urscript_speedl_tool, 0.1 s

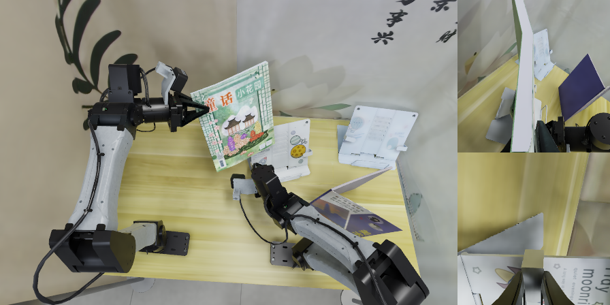R 105 791 281, -17 63 76, -14 -78 61, 15. L -55 531 344, 93 28 24, 34 -43 -84, 8. Camera 863, 2 92 39, 100 -2 0

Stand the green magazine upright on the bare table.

speedl(in_tool([-0.112, 0.034, 0.046, -0.01, -0.25, 0.18]), a=5) # right
rq_move(255) # right
speedl(in_tool([0.000, 0.071, -0.055, 0.23, 0.10, 0.32]), a=5) # left
rq_move(255) # left
